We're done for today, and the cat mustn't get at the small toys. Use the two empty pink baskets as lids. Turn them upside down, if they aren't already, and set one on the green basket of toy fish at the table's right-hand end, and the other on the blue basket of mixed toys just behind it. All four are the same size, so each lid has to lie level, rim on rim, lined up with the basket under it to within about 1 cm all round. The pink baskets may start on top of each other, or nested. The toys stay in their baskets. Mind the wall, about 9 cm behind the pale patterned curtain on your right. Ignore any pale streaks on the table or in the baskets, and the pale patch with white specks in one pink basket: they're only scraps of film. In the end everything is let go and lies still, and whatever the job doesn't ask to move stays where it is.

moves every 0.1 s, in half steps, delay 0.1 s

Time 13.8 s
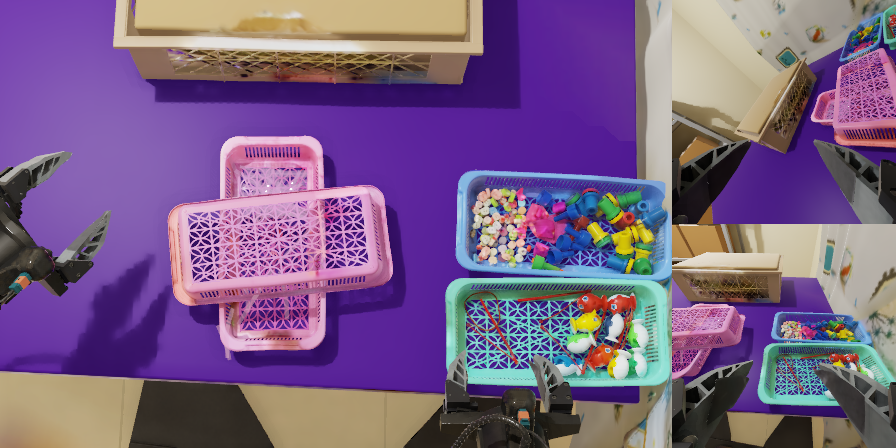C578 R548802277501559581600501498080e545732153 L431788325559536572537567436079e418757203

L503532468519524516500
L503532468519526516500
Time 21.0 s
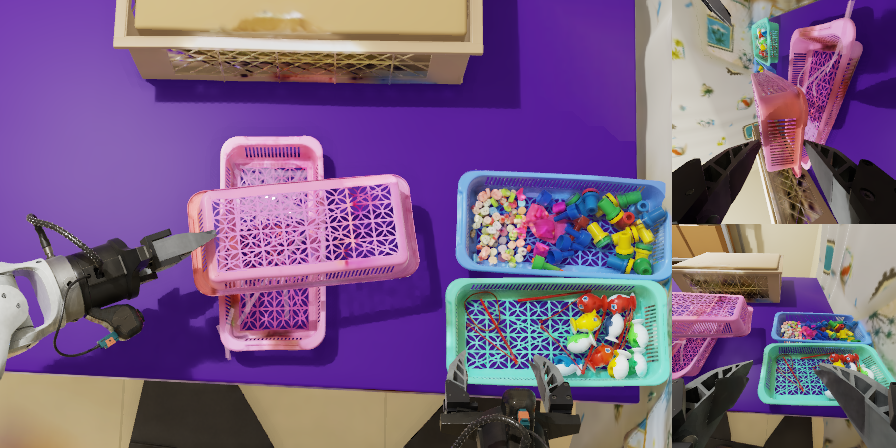C578 R548802277501559581600501498080e545732153 L464807314583540538459591495052e388743222

L573494508500506498490
L557494505502506496490
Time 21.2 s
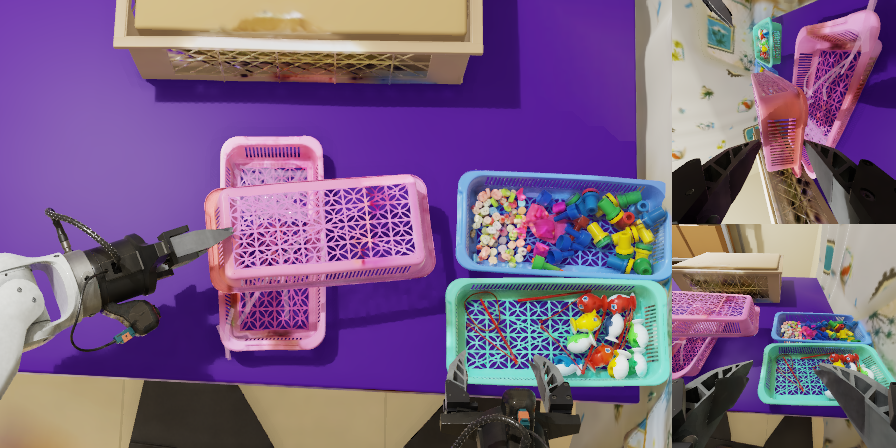C578 R548802277501559581600501498080e545732153 L470807314584540537459591496052e390745223

L555494508502506496490
L563498509
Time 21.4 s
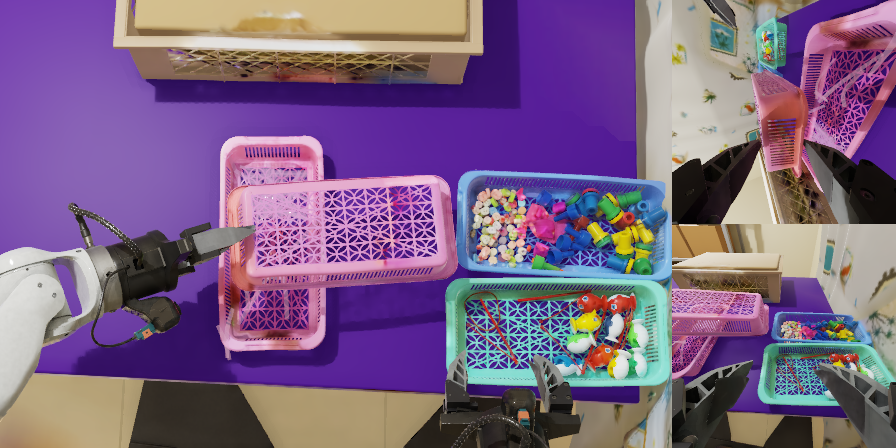C578 R548802277501559581600501498080e545732153 L475806315585538536460592497052e393748225

L571496508500506498490e526520528
L571494508502506496490e525518532
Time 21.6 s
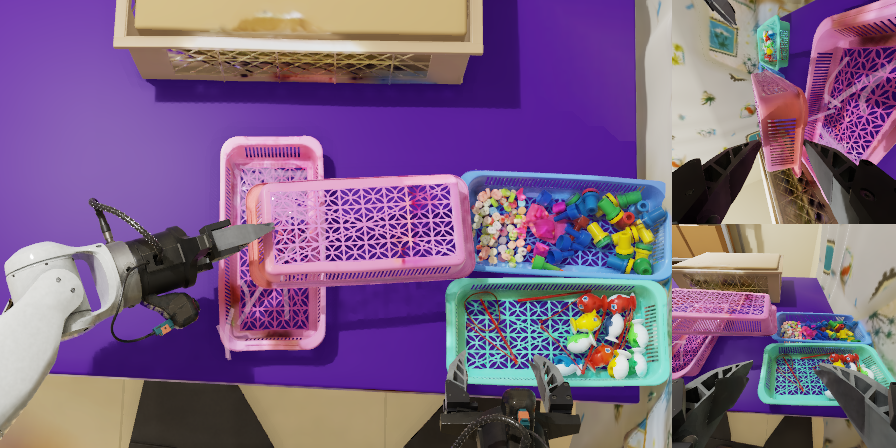C578 R548802277501559581600501498080e545732153 L482806316586538534460592497052e395750227

L573496512502506498490
L573498508500506498490
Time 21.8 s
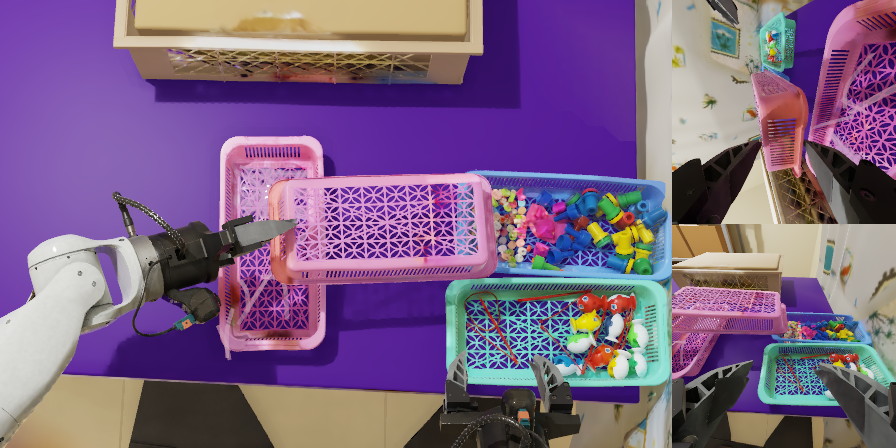C578 R548802277501559581600501498080e545732153 L488806317587537533461592499052e398752230

L573498510500506496490
L573500510500506498490
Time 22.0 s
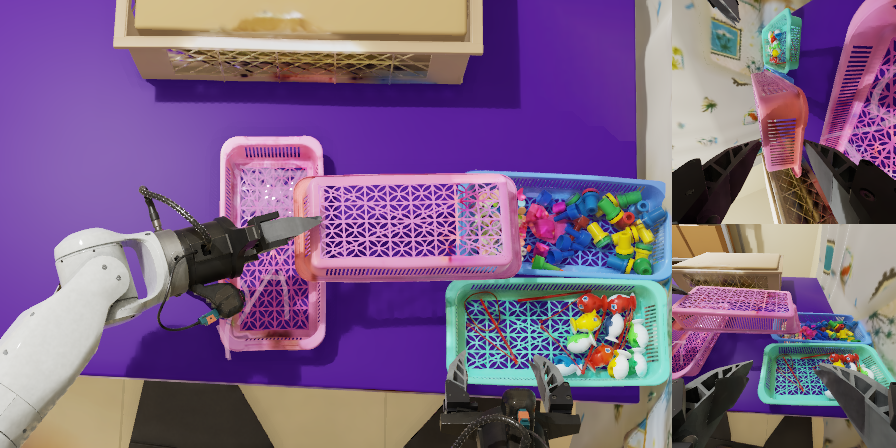C578 R548802277501559581600501498080e545732153 L496806318588536531462592499052e402754232

L573500508500506498490
L573500508500506498490
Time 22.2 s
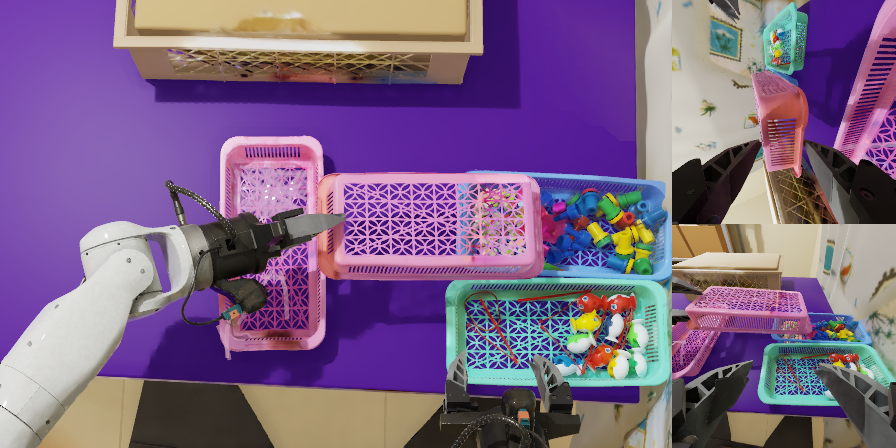C578 R548802277501559581600501498080e545732153 L503806319589536530463593500052e406756235

L573504508
L571504510500504498490
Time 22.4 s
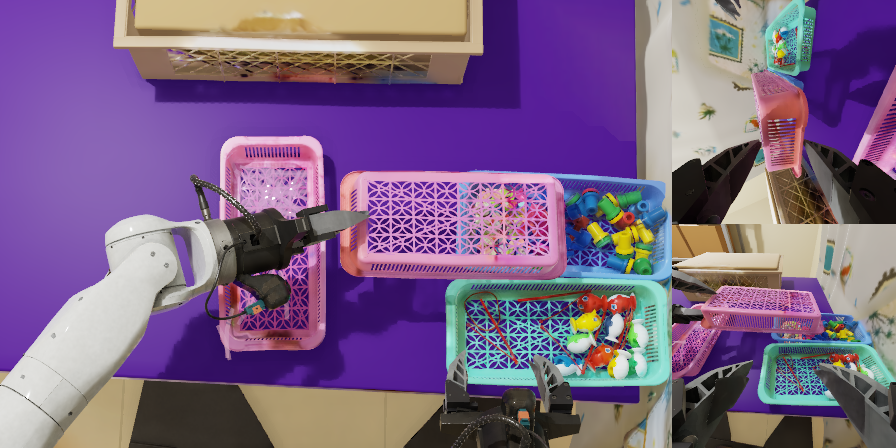C578 R548802277501559581600501498080e545732153 L510806319589536528463593500052e411758237

L571504510
L573504510502504498490
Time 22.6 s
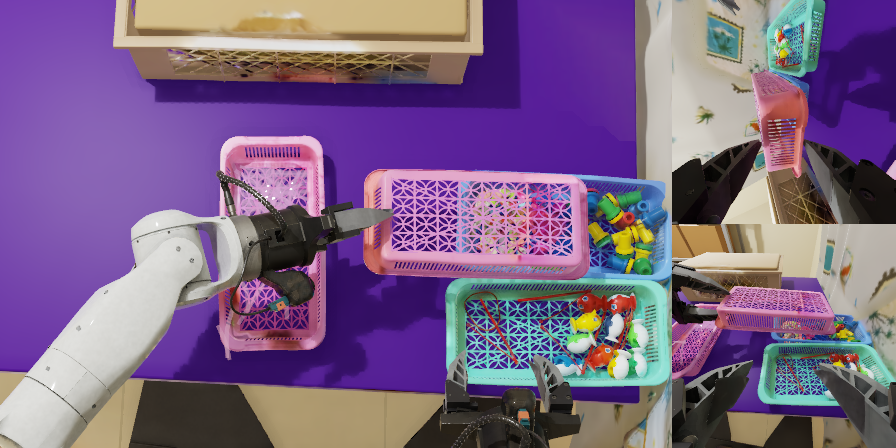C578 R548802277501559581600501498080e545732153 L517807320590535527463593500052e416759240

L571504508
L569506510
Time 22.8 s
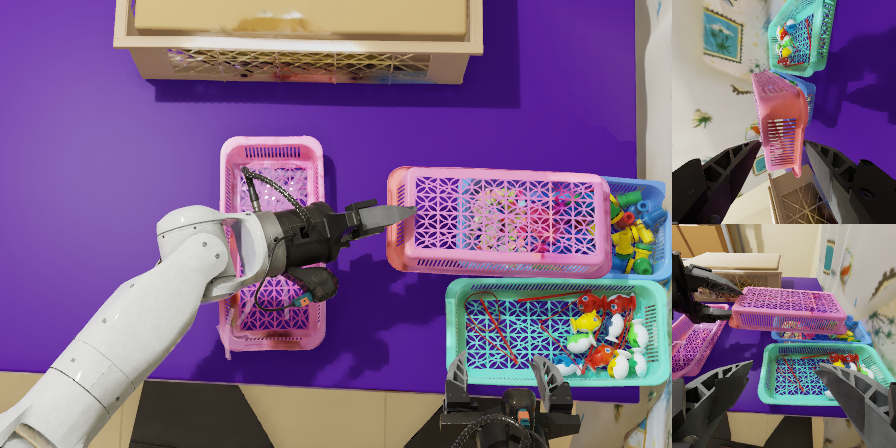C578 R548802277501559581600501498080e545732153 L524808321590535526464593501052e421760242

L563506509500502498490
L555506506
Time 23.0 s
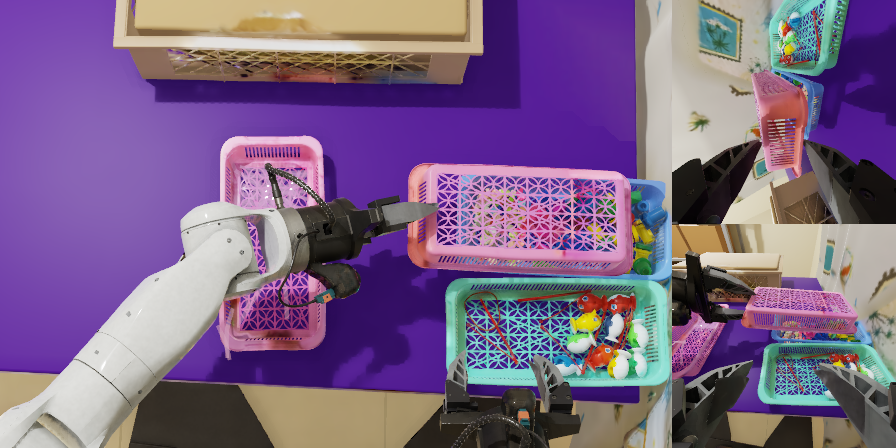C578 R548802277501559581600501498080e545732153 L531808322590534526464593502052e426761245

L533504505
L528504504
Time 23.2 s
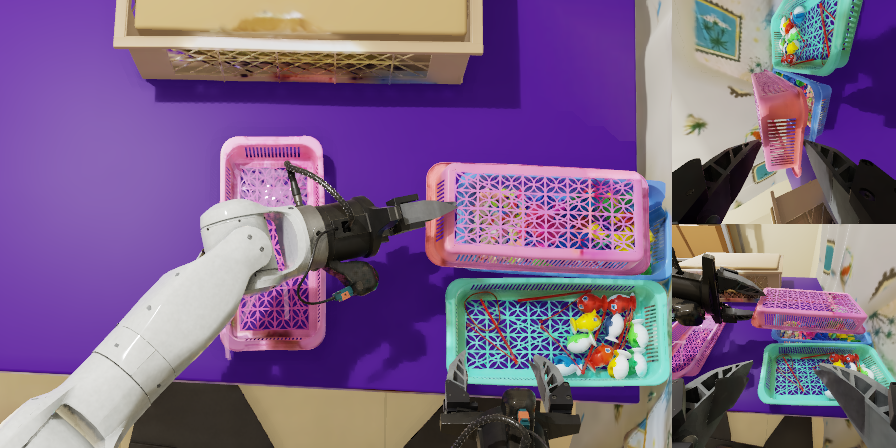C578 R548802277501559581600501498080e545732153 L535809323591534525465594502052e429761247

L526504504
L528502502
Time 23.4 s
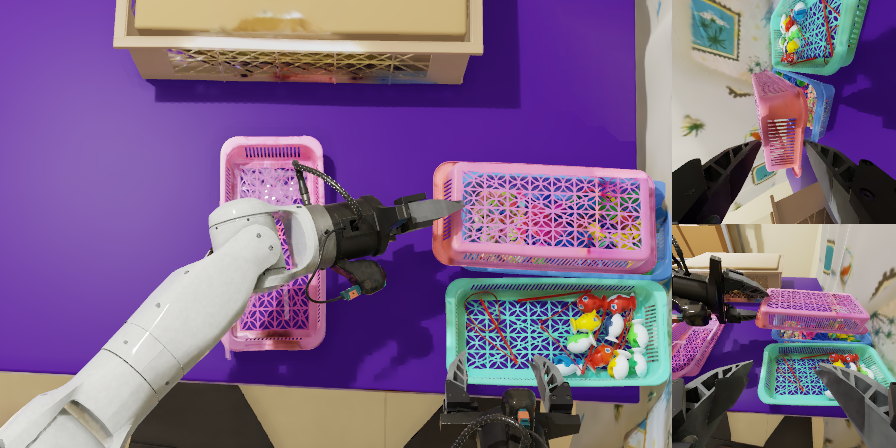C578 R548802277501559581600501498080e545732153 L538810323591534525465594502052e431761248

L522502502
L518502503
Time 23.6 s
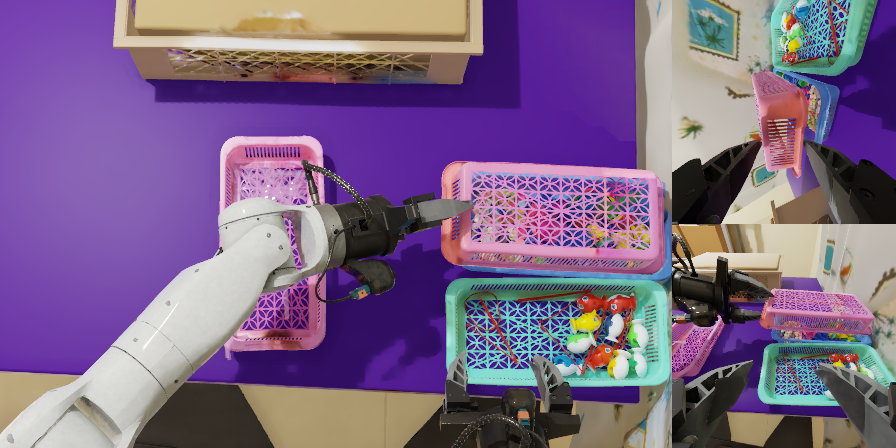C578 R548802277501559581600501498080e545732153 L540810323591534525465594502052e433761249

L514502503
L514502503
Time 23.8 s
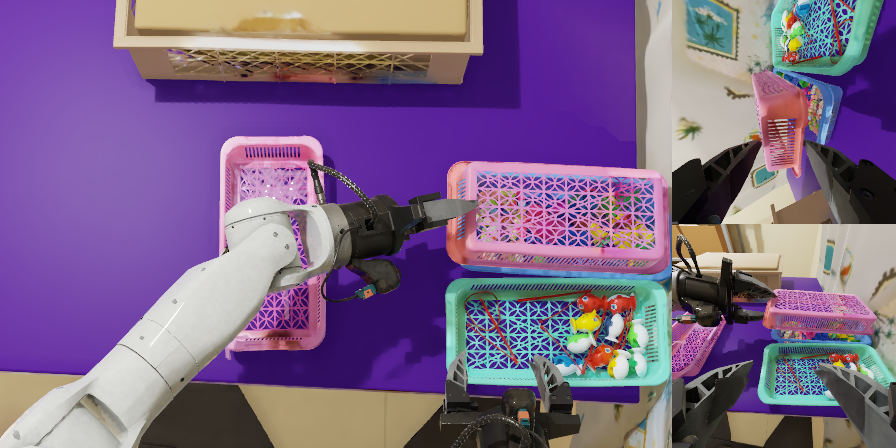C578 R548802277501559581600501498080e545732153 L541810324591534525465594502052e435760249

L514500501
L514500501
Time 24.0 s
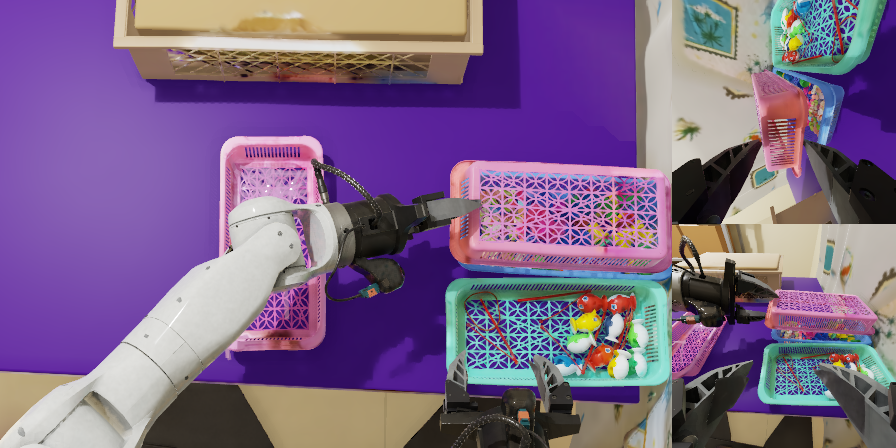C578 R548802277501559581600501498080e545732153 L542811324591534525465594502052e436760250

L512500501
L508500501
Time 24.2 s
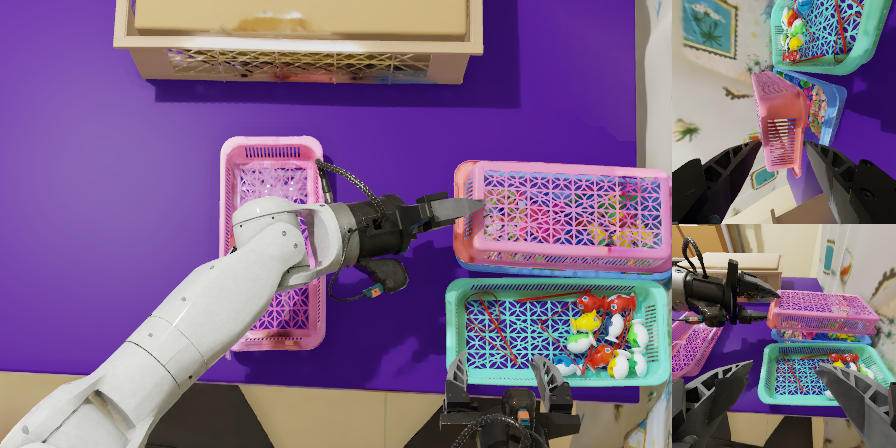C578 R548802277501559581600501498080e545732153 L543811324591534525465594502052e437760250

L504498500
hold
